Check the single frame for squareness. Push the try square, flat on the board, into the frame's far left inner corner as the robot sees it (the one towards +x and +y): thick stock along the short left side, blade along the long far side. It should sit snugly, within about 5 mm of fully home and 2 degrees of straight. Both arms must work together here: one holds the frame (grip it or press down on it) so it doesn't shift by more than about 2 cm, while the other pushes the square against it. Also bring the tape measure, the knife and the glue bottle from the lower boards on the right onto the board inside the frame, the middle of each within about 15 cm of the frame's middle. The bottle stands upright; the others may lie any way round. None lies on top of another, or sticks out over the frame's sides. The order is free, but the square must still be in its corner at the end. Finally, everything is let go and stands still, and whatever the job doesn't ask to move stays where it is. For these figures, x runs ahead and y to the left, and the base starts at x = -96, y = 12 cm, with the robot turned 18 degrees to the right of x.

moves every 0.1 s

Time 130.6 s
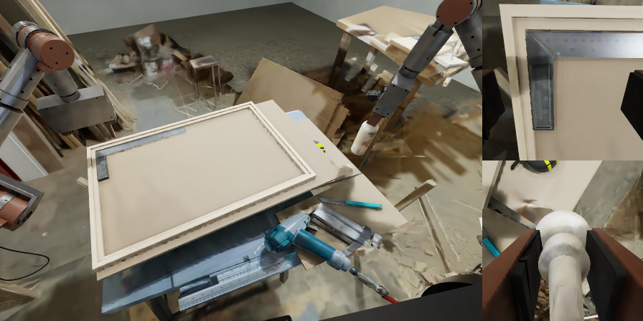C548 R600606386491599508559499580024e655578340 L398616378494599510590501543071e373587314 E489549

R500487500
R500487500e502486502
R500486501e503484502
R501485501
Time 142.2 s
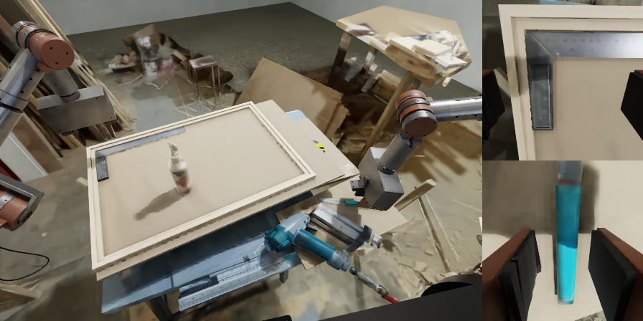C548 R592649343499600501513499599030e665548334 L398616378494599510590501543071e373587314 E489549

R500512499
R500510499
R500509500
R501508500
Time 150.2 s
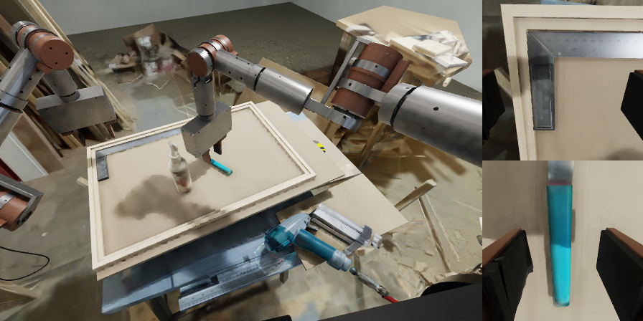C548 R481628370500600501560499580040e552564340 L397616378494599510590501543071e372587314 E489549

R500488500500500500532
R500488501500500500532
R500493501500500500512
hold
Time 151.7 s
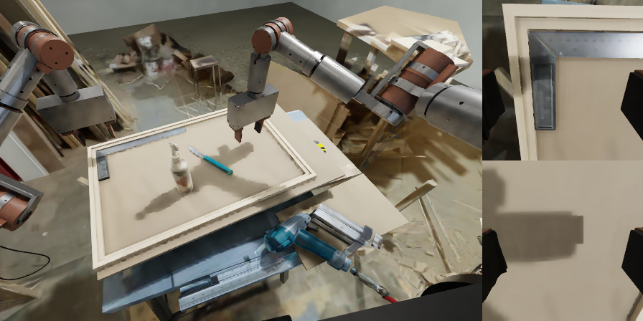C548 R512624391490599505582505557072e586572353 L397616378494599510590501543071e373587314 E489549

R584503528503518502500e579517509
R587502523504518501500e579513502
R584500514505516500500e576510496
R580500507505514498500e570505491
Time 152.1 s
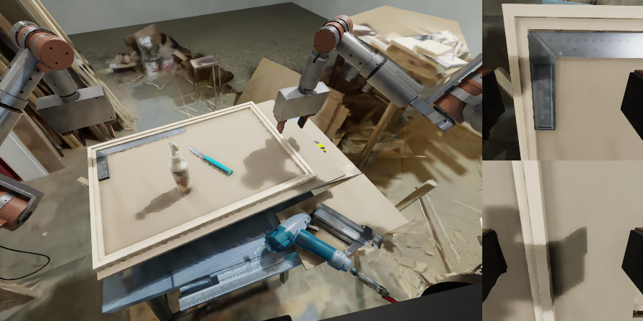C548 R547624398491599514594504535072e618577353 L398616378494599510590501543071e373587314 E489549

R571500502505513498500e561501488
R559499497504510498500e550499487
R542498496503507498500e535498490
R525499497502504498500e520498493
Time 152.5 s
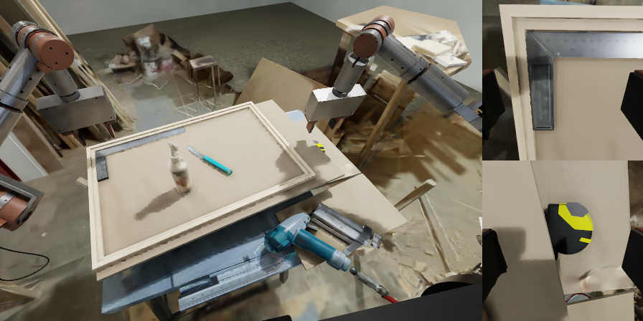C548 R569623397496598520597500523072e636577349 L398616378494599510590501543071e373587314 E489549

R509500499e507500498
R502500500
hold
hold
hold
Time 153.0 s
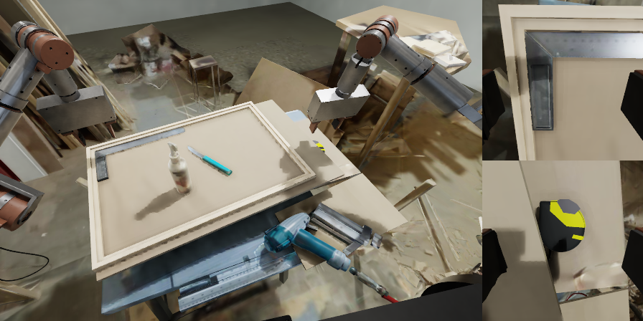C548 R570623397496598520597499522072e639577348 L398616378494599510590501543071e373587314 E489549

R501503499501496503460
R502506497502491506460
R506509496502487507460
R507510495503485507468
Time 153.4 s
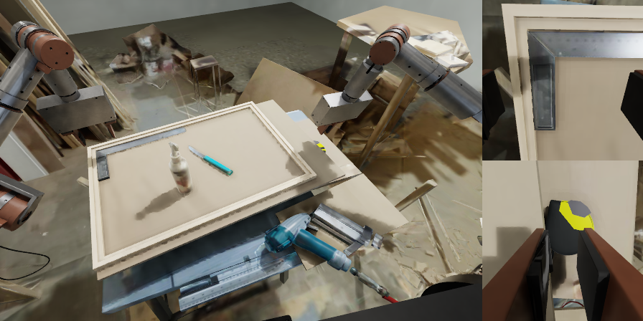C548 R571626395484596522592507538008e647578344 L398616378494599510590501543071e373587314 E489549

R506510494503485508484
R507510494503484508500
R508511494503484508500
R507511494503485508500
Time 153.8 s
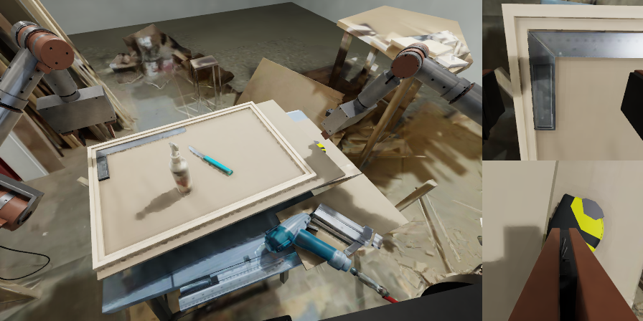C548 R572629393466592521578515560000e659579335 L398616378494599510590501543071e373587314 E489549

R507511494503485508500
R507511494503485508500
R506511494503485508500
R507511494503485508500
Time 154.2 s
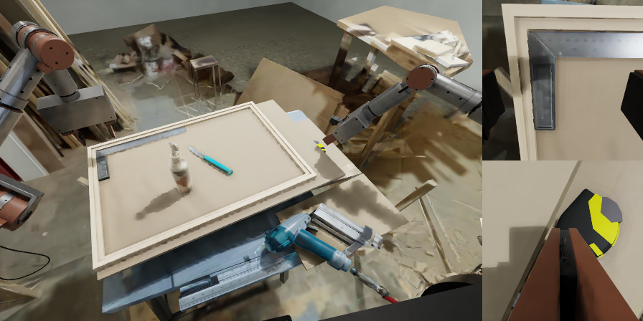C548 R574633390450585516558520579000e668579328 L398616378494599510590501543071e373587314 E489549

R506510493503485508500
R506511493502484508500
R507511494502484508500
R505510494503485509500
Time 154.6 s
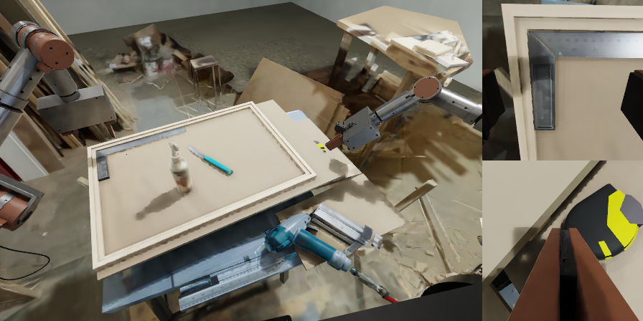C548 R576637387437577506534521592000e671581324 L398616378494599510590501543071e373587314 E489549

R504511494503485508500
R504511494503485508500
R501508496502488507500
R500506497501490506500
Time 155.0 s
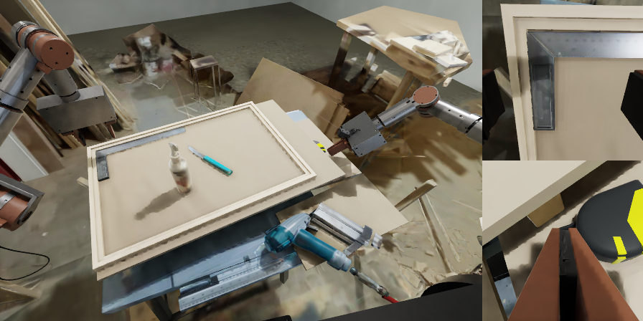C548 R578641385429570494511520597000e669586323 L398616378494599510590501543071e373587314 E489549

R496508498501495503500
R493511498
R492510498
R490510498
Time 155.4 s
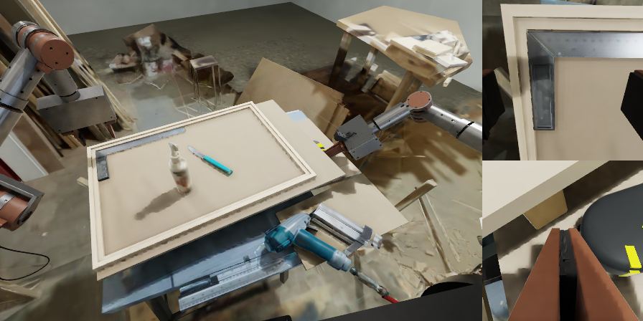C548 R575644385427568493509519598000e667590324 L398616378494599510590501543071e373587314 E489549

R490509498
R490510499
R491508499
R492507499
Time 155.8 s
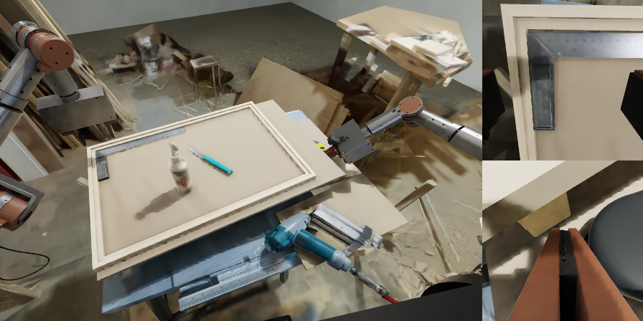C548 R571648384427568493508519598000e664593325 L398616378494599510590501543071e373587314 E489549

R495505503
R496504506
R498502510
R500500513
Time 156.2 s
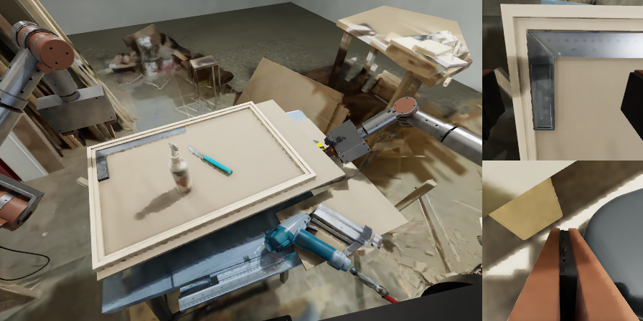C548 R570650387428569492508520598000e661595326 L398616378494599510590501543071e373587314 E489549

R500499513
R500500512
R501500513
R501499512
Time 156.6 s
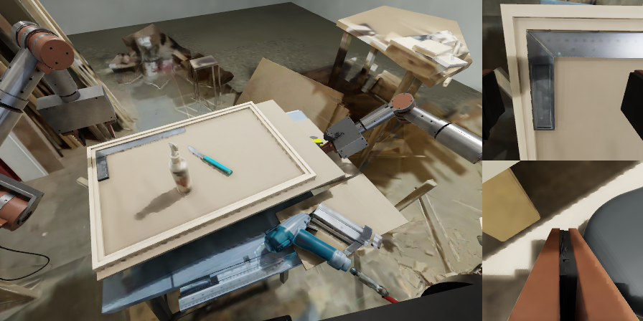C548 R570649392428569492508520598000e657596329 L398616378494599510590501543071e373587314 E489549

R500499513
R500500514
R500500513
R500499512
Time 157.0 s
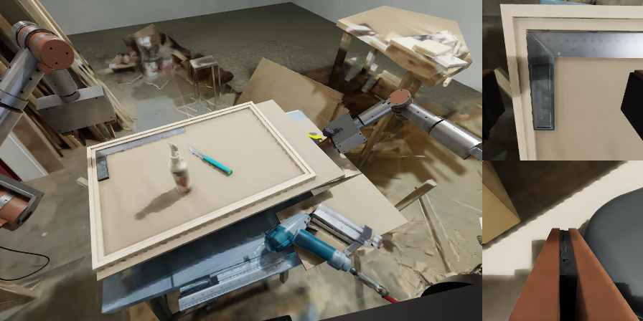C548 R571650397428569492508520598000e653596332 L398616378494599510590501543071e373587314 E489549

R501499514
R500499512
R500499512
R500499514
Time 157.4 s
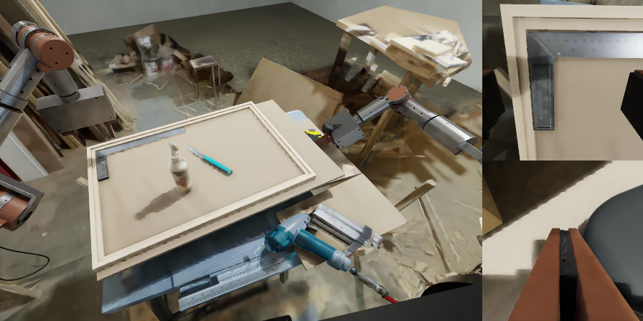C548 R571649403428569492508520598000e649595335 L398616378494599510590501543071e373587314 E489549

R500499512
R503496510
R506493508
R508491505
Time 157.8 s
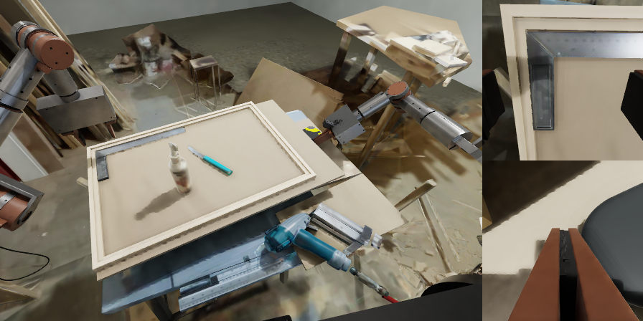C548 R573648406428569492508520598000e646594338 L398616378494599510590501543071e373587314 E489549

R510491501
R509493500
R509492500
R509490500
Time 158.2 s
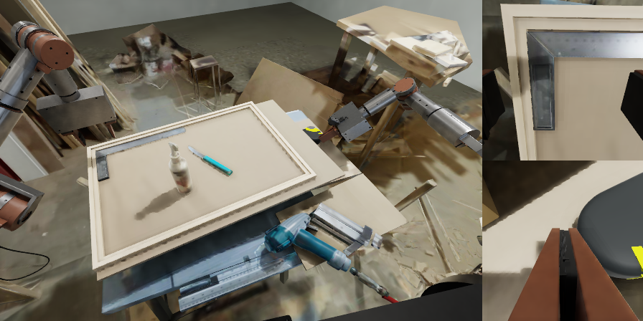C548 R577645406428569492509520598000e648592338 L398616378494599510590501543071e373587314 E489549

R509492500
R507493501500502499500
R505494503499504498500
R502497504497509495540
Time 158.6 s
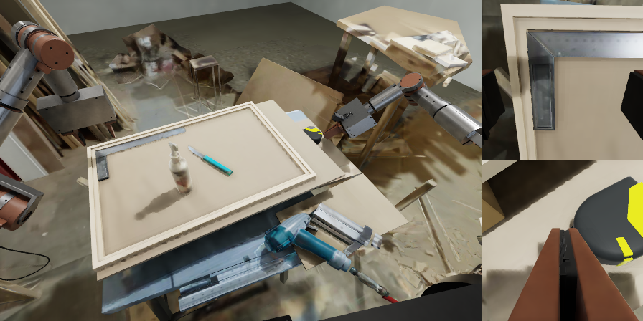C548 R579641407429570495515521597008e651590337 L398616378494599510590501543071e373587314 E489549

R499498505496514492540
R497499505496515491540
R497499505496515490532
R497500505496515490520
